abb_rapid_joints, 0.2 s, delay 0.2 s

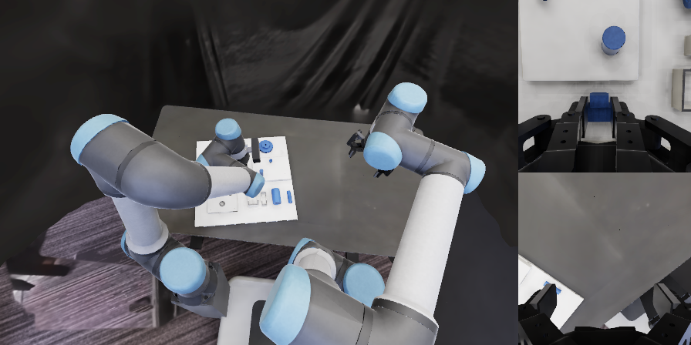R joints -204 -116 116 -90 -89 18, 334 -250 306, 0 2 -100, -68 -73 -1, 85. L joints -209 -78 134 -152 -98 51, 426 123 35, 2 -18 -98, -99 -15 1, 20. Camera -151 37 1080, 48 3 -87, 8 -100 1
T_ROB_R: MoveAbsJ [-204.2,-116.1,116.3,-90.0,-89.1,18.3], vmax, fine, tool0;
T_ROB_R: g_MoveTo 84.9;
T_ROB_L: MoveAbsJ [-209.0,-78.4,134.0,-151.8,-98.4,51.4], vmax, fine, tool0;
T_ROB_L: g_MoveTo 19.7;

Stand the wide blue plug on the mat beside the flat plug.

T_ROB_L: MoveAbsJ [-214.4,-79.0,130.3,-140.9,-89.7,46.5], vmax, fine, tool0;
T_ROB_L: g_MoveTo 0.2;
